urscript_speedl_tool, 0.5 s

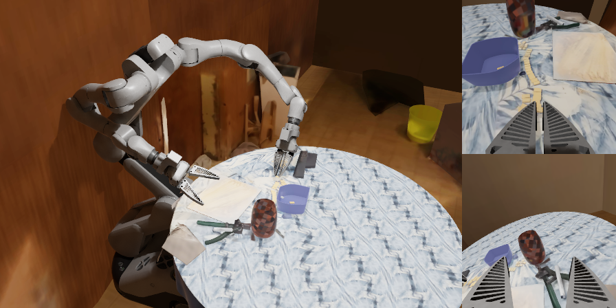R -82 1066 1309, 87 38 -33, -45 29 -85, 119. L 218 1213 1611, -29 75 -59, -90 -1 44, 12. Camera 1255, 0 56 83, 100 0 0

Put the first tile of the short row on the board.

speedl(in_tool([0.000, 0.000, 0.000, 0.00, 0.00, 0.00]), a=5) # right
rq_move(3) # right
speedl(in_tool([0.131, 0.067, 0.129, 0.01, 0.01, 0.00]), a=5) # left
rq_move(239) # left
